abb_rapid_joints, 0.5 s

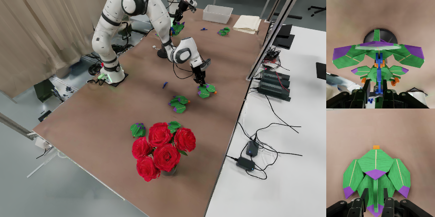R joints 37 38 -21 -112 -35 175 64, 680 -299 58, 51 -7 -86, -11 -99 1, 30. L joints -17 -2 -35 -124 -35 118 -73, 249 47 280, -36 -32 -87, 65 -76 1, 24. Camera 859 -1159 866, -32 51 -80, 86 50 -3
T_ROB_R: MoveAbsJ [36.8,38.3,-20.7,-111.9,-34.8,174.8,64.1], vmax, fine, tool0;
T_ROB_R: g_MoveTo 30.4;
T_ROB_L: MoveAbsJ [-17.3,-2.3,-34.5,-124.0,-34.9,118.4,-72.8], vmax, fine, tool0;
T_ROB_L: g_MoveTo 23.9;

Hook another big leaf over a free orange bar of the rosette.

T_ROB_R: MoveAbsJ [34.5,41.0,-18.8,-109.2,-33.8,175.2,63.4], vmax, fine, tool0;
